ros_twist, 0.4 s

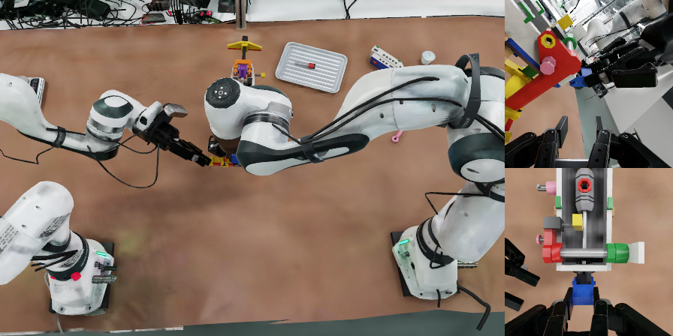R 220 40 261, 11 -4 -99, -6 -100 3, 29. L 228 132 229, -56 -82 -11, -47 21 86, 40. Camera -271 20 1221, 43 -2 -90, -4 -100 0

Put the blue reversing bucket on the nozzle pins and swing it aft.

right_twist: {linear: {x: -0.017, y: 0.002, z: -0.011}, angular: {x: -0.05, y: -0.61, z: 0.00}}
right_gripper: {position: 0.000}
left_twist: {linear: {x: 0.000, y: 0.000, z: 0.000}, angular: {x: 0.00, y: 0.00, z: 0.00}}
left_gripper: {position: 0.041}
